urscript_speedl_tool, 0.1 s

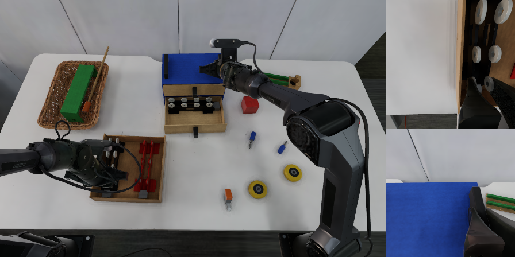R 117 586 565, -4 64 77, 100 0 5, 14. L -240 684 181, 2 100 0, 100 -2 -1, 27. Camera 733, 3 88 47, 100 -3 0

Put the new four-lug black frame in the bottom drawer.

speedl(in_tool([0.000, 0.000, 0.000, 0.00, 0.00, 0.00]), a=5) # right
rq_move(255) # right
speedl(in_tool([0.006, 0.004, -0.141, 0.00, 0.00, 0.00]), a=5) # left
rq_move(255) # left
